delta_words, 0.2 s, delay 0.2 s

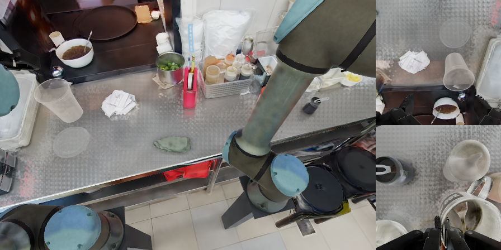R 523 708 698, 0 100 0, -100 0 8, 6. L -444 377 405, -10 87 48, -98 1 -22, 88. Camera 808, 0 84 54, 100 0 0

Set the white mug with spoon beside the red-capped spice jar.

R left 1 down 17 tipnear 1 cw 1 close 3
